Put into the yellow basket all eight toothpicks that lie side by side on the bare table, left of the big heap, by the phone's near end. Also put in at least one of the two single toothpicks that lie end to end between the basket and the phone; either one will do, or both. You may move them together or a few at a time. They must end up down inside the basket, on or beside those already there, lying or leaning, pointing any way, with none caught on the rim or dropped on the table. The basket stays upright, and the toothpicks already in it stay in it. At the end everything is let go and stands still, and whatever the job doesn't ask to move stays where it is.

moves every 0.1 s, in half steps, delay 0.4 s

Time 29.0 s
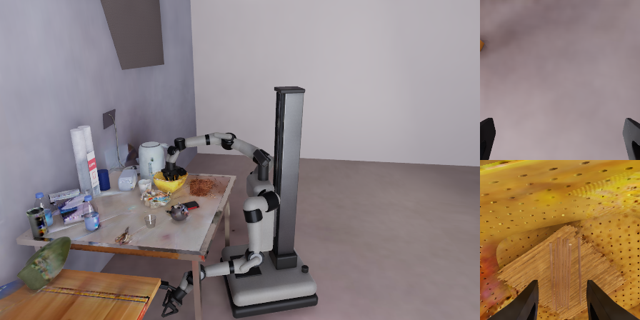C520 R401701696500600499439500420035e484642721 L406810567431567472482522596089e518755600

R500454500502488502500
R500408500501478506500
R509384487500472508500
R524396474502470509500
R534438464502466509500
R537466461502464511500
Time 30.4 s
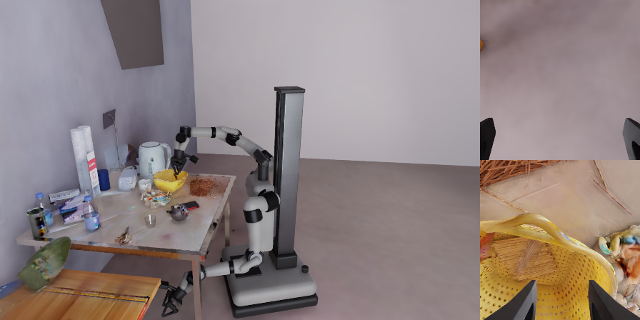C520 R414678683487599497485495401035e492635720 L406810566431567472482522596089e518755600

R548526453502462509500
R536536464500470508500
R522530482501482504500
R509528494499488504500
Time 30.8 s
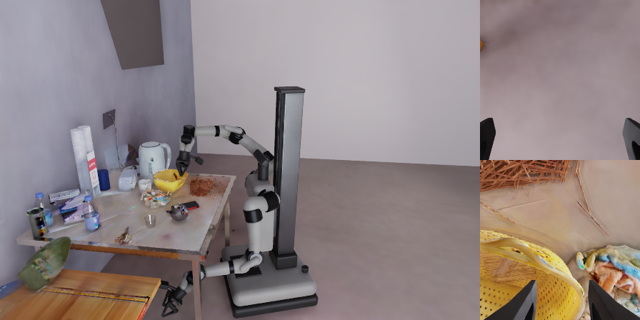C520 R423679673481598496509498400035e497632720 L406810567431567472482522596089e518755600

R503532496499490504500
R502536500500492502500
R502534500
R500522498498496500500
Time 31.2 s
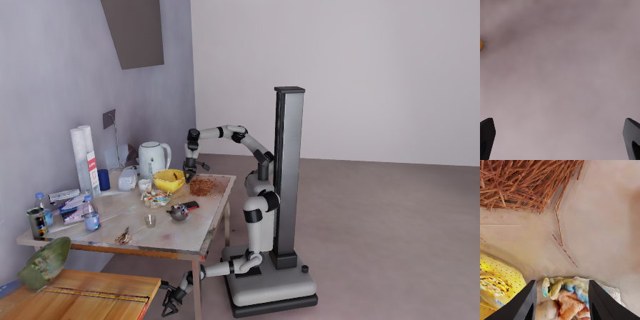C520 R427684669478597495522500403035e500632721 L406810567431567472482522596089e518755600

R500518498
R500518498498496500500
R502516498
R500514498498496502500
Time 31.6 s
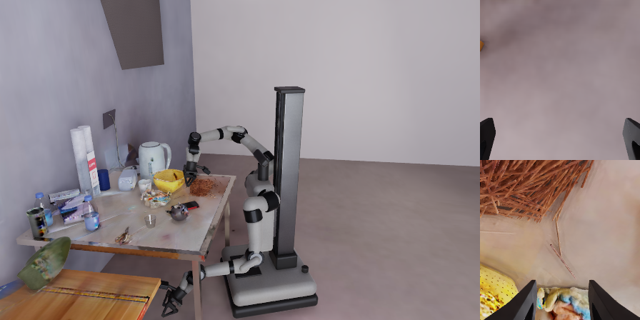C520 R427690670477597494527500404035e499633724 L406810567431567472482522596089e518755600

R500516498
R500512498
R502504500
R500500500
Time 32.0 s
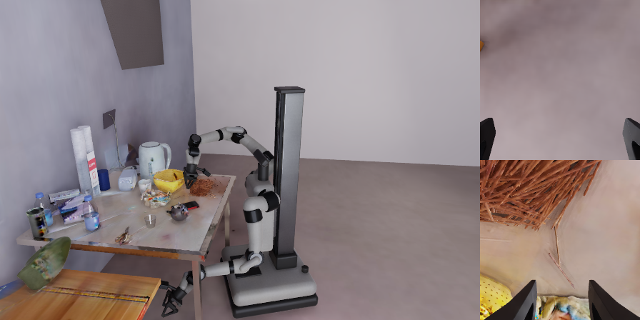C520 R427693670476597493529500404035e498633725 L406810567431567472482522596089e518755600

hold
hold
hold
R500508498
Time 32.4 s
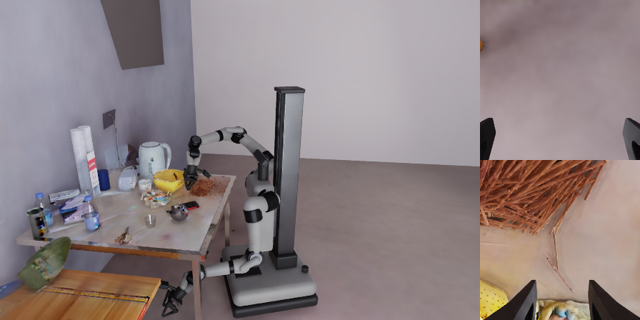C520 R427695669476597493530500405035e498634725 L406810567431567472482522596089e518755600

R500512498
R500516500
R498516500
R498518500
R498518500
R500518500
R498516500500502498500
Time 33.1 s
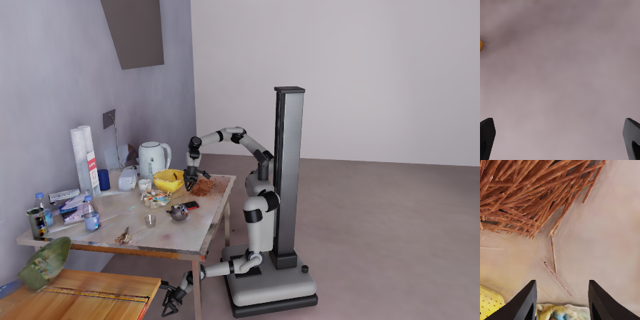C520 R427697669476597492530499405035e498634726 L406810567431567472482522596089e518755600

R500518500
R498520502
R500520500
R500520500
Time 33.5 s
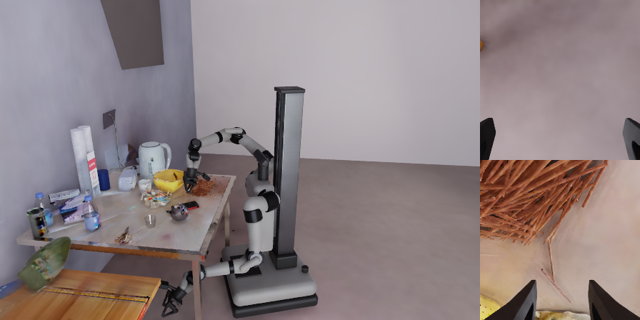C520 R427699668476597492530499405035e497635726 L406810567431567472482522596089e518755600

R500520500
R500520500502502500500
R500514500
R500512500
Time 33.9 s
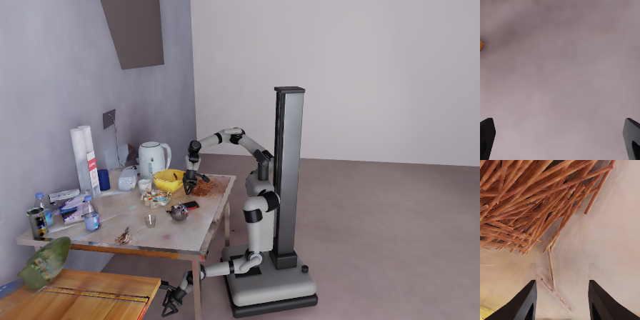C520 R426703668476597492529499404035e496635726 L406810567431567472482522596089e518755600

R500510500
R502514500
R502514500
R502514500
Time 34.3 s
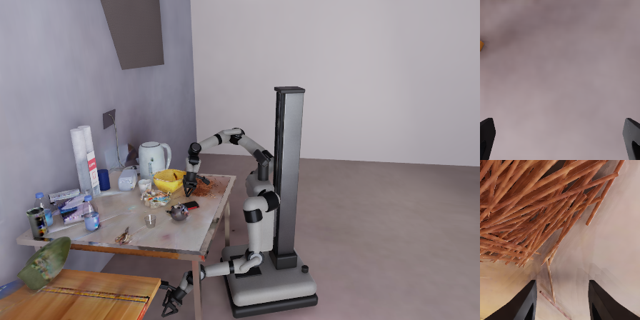C520 R426704668476597492528499404035e495636726 L406810567431567472482522596089e518755600

R502516500
R500500500
R500500500500500500500
hold
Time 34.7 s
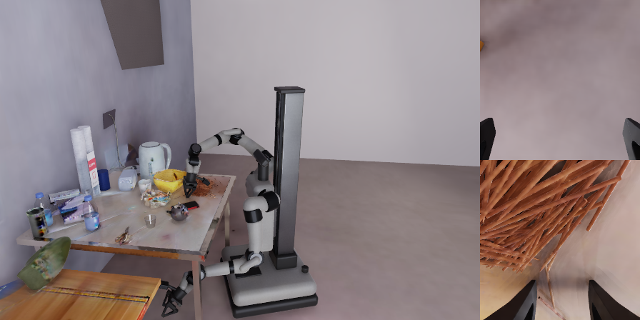C520 R426706668476597492528500404036e495636727 L406810567431567472482522596089e518755600

hold
R500504500500500500470
R500504500500500500470
R500504500500500500482
R502504500
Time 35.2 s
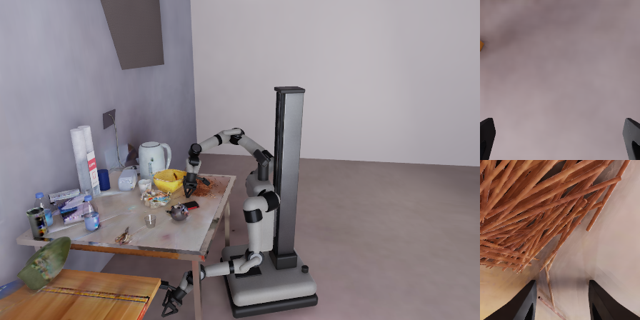C520 R426706668475597492528499404036e495636727 L406810567431567472482522596089e518755600

R502504502500500500505
R502504500500500500505
R502494500500500498505
R502486500500500498505
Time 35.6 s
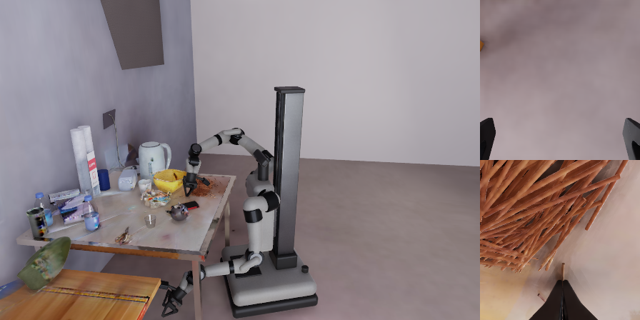C520 R426706668475597492528499404001e495636727 L406810567431567472482522596089e518755600

R502452498500500500505
R498420498502500502505
R495398495501500504505
R495396493501500504505
